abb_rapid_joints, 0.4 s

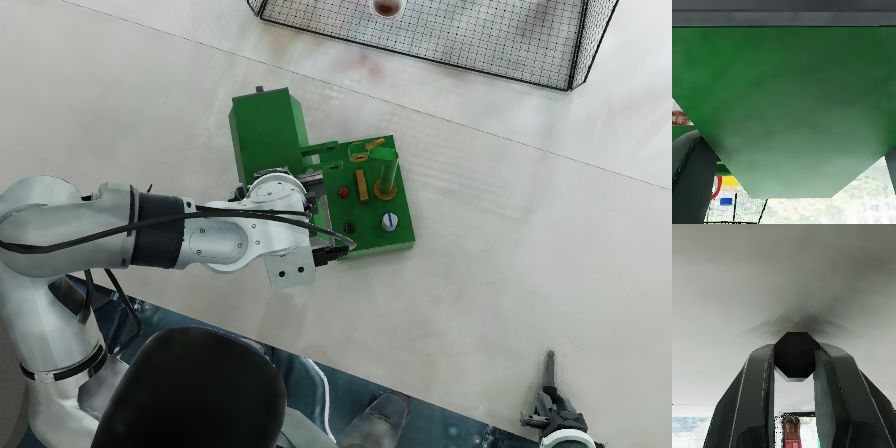R joints -8 -106 76 -8 -88 26 -13, 183 -340 16, 61 11 -78, -18 98 0, 18. L joints -147 44 -114 -21 -19 23 -71, 288 66 204, 43 25 -87, -50 86 0, 69. Camera 83 -81 889, 26 10 -96, 33 -95 -1
T_ROB_R: MoveAbsJ [-8.3,-106.1,75.7,-8.3,-87.5,26.1,-13.0], vmax, fine, tool0;
T_ROB_R: g_MoveTo 17.6;
T_ROB_L: MoveAbsJ [-146.8,43.6,-114.2,-21.2,-18.6,22.6,-71.5], vmax, fine, tool0;
T_ROB_L: g_MoveTo 69.0;

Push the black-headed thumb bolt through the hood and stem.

T_ROB_R: MoveAbsJ [-8.5,-111.7,75.4,-11.9,-84.6,25.3,-15.9], vmax, fine, tool0;
T_ROB_R: g_MoveTo 4.6;
T_ROB_L: g_MoveTo 54.2;
